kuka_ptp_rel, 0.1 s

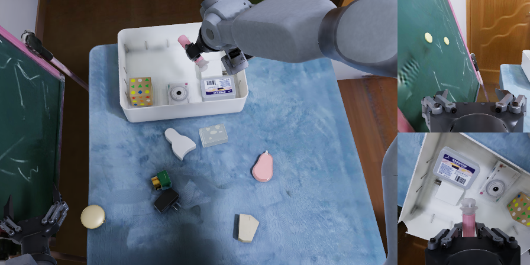R joints -132 -67 58 67 -36 24 -11, 711 -247 120, 45 6 -89, -17 99 -2, 24. L joints 77 -74 -30 -115 -14 25 -1, 535 219 132, 94 -13 -30, -14 -99 0, 90. Camera 127 22 1016, 39 -19 -90, -44 -90 0

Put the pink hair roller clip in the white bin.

R: PTP_REL {A1 -2.15, A2 -1.26, A3 0.13, A4 -2.76, A5 -0.49, A6 -0.24, A7 0.92}
R: GRIP(0.0)
